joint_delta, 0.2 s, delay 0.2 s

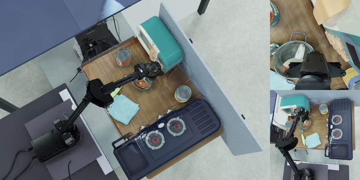R joints 5 40 -16 5 64 -64, 444 51 42, 3 1 -100, 92 -39 3, 0. Camera 174 -282 1475, 12 21 -97, 88 -48 0

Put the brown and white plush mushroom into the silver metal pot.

R496483491499527501500
